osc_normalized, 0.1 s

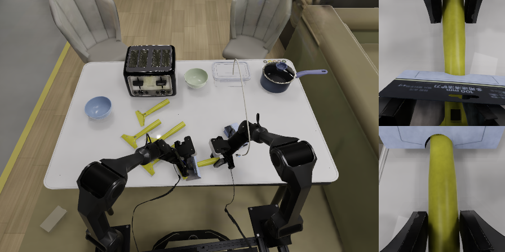R 287 -113 27, -18 51 -84, 98 20 -9, 27. L 282 -7 47, 10 -57 -82, -98 -19 0, 39. Camera -86 27 906, 54 -4 -84, -6 -100 0

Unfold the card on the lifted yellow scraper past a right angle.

[0.020, -0.009, 0.002, -0.017, -0.029, -0.001, 1.00, 0.010, -0.050, 0.007, -0.007, -0.005, -0.004, 0.02]
